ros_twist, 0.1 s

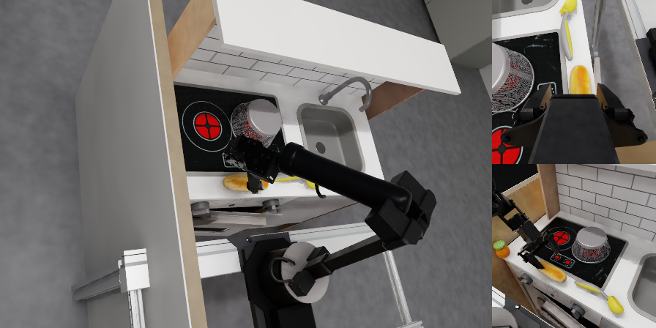R 208 38 64, -2 -66 -76, -99 13 -9, 55. Camera 1 500 697, 28 -55 -79, -19 -84 52

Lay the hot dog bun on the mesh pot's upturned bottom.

twist: {linear: {x: -0.031, y: -0.010, z: -0.012}, angular: {x: 0.15, y: -0.09, z: 0.10}}
gripper: {position: 0.056}
